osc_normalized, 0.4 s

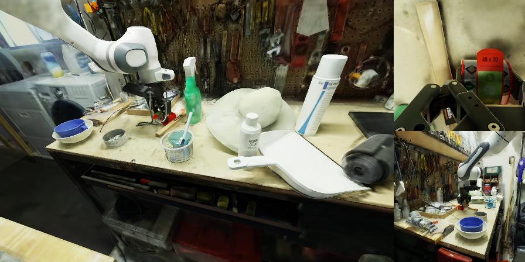R 616 -219 30, 0 0 -100, 41 91 0, 56. Camera 66 -569 365, 79 27 -55, 28 -96 -8

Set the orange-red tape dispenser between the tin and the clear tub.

[-0.272, -0.002, 0.204, -0.004, 0.000, 0.060, 0.64]
